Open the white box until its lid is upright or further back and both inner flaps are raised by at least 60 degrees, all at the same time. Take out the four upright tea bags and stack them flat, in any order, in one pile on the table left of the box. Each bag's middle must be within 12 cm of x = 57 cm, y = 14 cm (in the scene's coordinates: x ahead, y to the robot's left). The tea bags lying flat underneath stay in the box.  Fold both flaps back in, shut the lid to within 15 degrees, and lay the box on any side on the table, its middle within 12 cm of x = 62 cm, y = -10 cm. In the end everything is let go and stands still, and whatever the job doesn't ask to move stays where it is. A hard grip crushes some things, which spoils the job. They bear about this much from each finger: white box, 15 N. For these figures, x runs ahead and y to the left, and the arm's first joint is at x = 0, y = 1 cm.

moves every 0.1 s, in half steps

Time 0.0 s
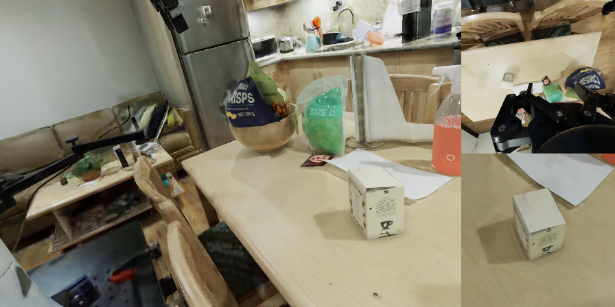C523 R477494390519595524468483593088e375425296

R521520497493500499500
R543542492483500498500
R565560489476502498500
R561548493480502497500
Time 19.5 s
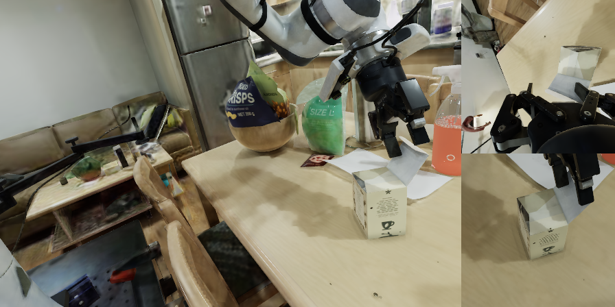C523 R564565355500580440501560580088e470463340

R516524505520494503500
R514520504517494502500
R509514504513494502500
R505510504510494501500
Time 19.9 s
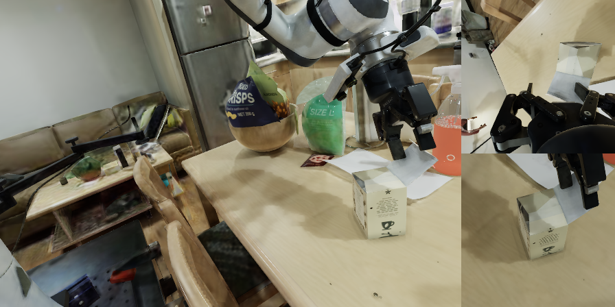C523 R566567355500583444500556583088e471463338

R501508506508494502500
R501506506508496502500
R503506505508496502500
R503506505507496501500
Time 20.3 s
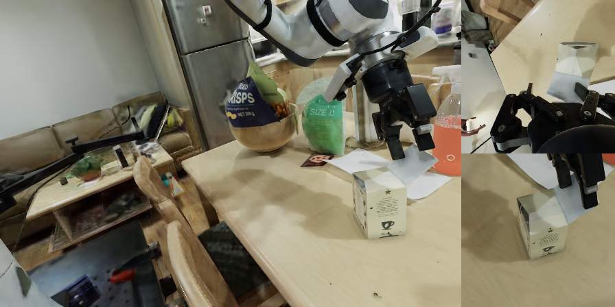C523 R566567355500583444500556583088e471464338

R504506503507494501500
R504506503507494501500
R504506503507494501500
R504506503507494501500
R504506503507496501500
R501504502505496502500
hold
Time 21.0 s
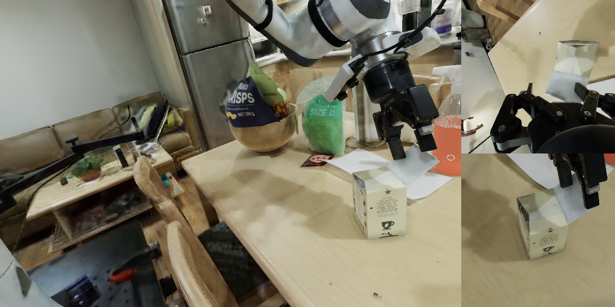C523 R567568356501584446500554584088e471463337

hold
hold
hold
hold
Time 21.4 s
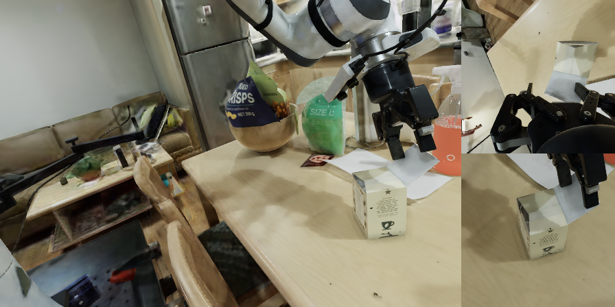C523 R566568356501584446499554584088e471463337

R498500497
R498498497
R498496497
R497494499
R497494499
R497494499
R498494497
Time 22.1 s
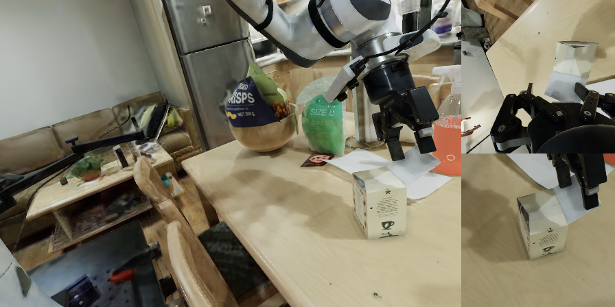C523 R566568356501585447498553585088e471463337

R499494498
R499496498
hold
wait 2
R475492496509510500500
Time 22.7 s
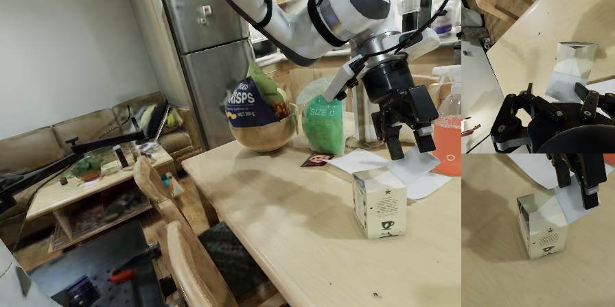C523 R566568356501585447498553585088e470462336

R455486493516516500500
R449484492518520499500
R450492489515516498500
R453506490511512499500
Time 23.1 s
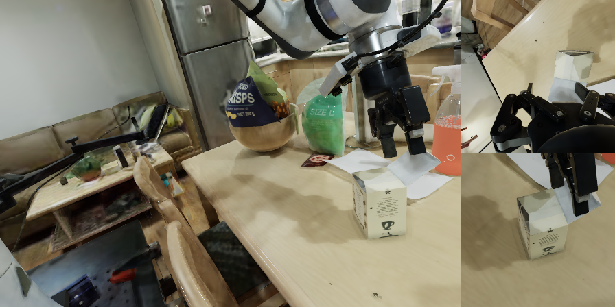C523 R561567355498589454503546589088e468456333

R455518493508508498500
R464518497503506498500
R469516499503506498500
R477512499503506498500
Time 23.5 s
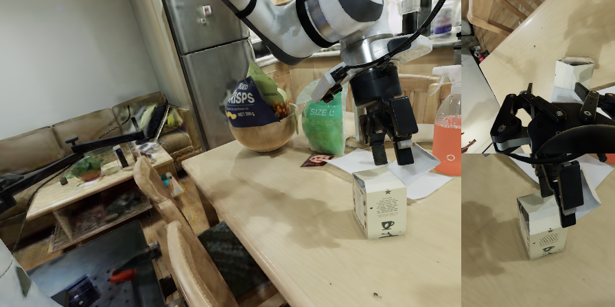C523 R556569354497590456504544590088e466453331

R481510499503506498500
R483510498503506498500
R483512498503506498500
R483512498503506498500
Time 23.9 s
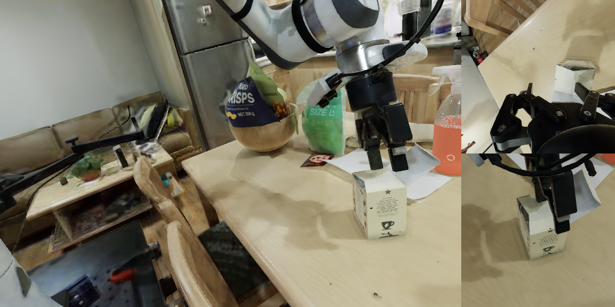C523 R554571353497590457504543590088e466452330

R487508501503506498500
R491504500
R495500503
R497498504
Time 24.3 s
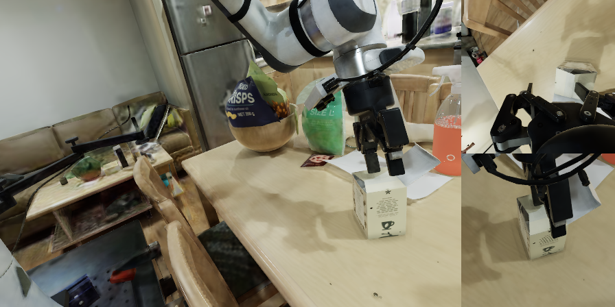C523 R553572353497590457504543590088e465451330

R498498505
R500500504
hold
hold
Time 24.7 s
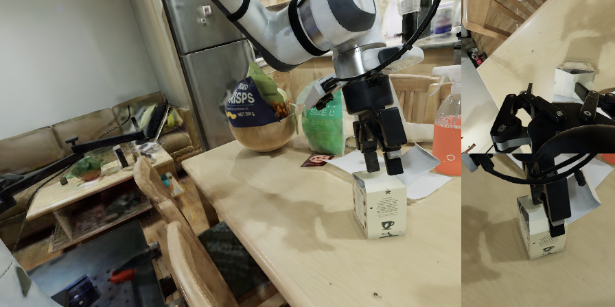C523 R552572353497591458506542590088e465451330

hold
hold
R501506502
R503512501
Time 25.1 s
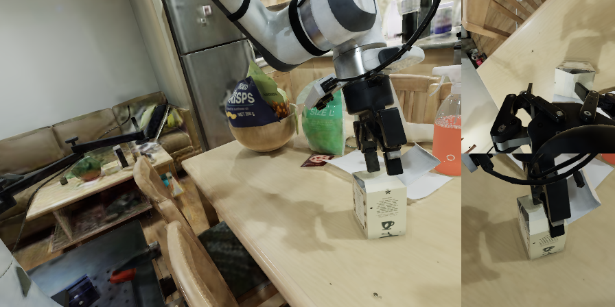C523 R552572353497591458507542590088e465451330

R503512501
R502518499
R502522499498498501500
R503524498
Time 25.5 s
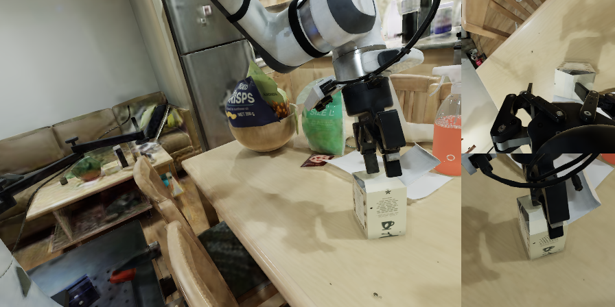C523 R552573353497591458507542590088e465451330

R505524497
R507524496
R509522495
R510518494
